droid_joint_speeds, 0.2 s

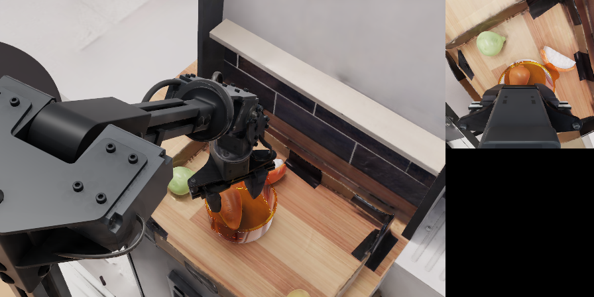R joints 14 4 40 2 45 -51, 244 62 56, 1 1 -100, 91 -42 1, 40. Camera -5 -151 619, 42 38 -82, 68 -74 0

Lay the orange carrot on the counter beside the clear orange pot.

[-0.01, 0.17, 0.04, 0.00, -0.23, -0.01, 0.29]
